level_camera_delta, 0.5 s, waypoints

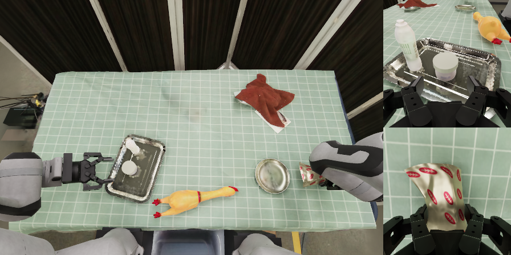R 495 798 125, 0 100 -8, 2 -8 -100, 55. L -306 791 144, 85 50 16, 18 0 -98, 68. Camera 848, 0 93 37, 100 0 0

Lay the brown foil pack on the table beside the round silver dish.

R501521500500500500460 L500500500500500500500
